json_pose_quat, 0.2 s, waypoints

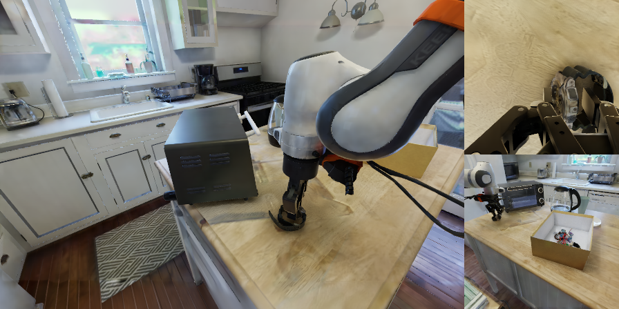R 487 140 32, 0 0 -100, -31 95 0, 37. Camera 302 467 382, 71 -53 -47, -63 -78 -6
{"arm": {"position": [0.487, 0.140, 0.032], "rotation": [0.001, 0.155, -0.988, 0.002], "gripper": 0.037}}

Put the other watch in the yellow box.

{"arm": {"position": [0.487, 0.139, 0.032], "rotation": [-0.006, 0.155, -0.988, 0.000], "gripper": 0.034}}
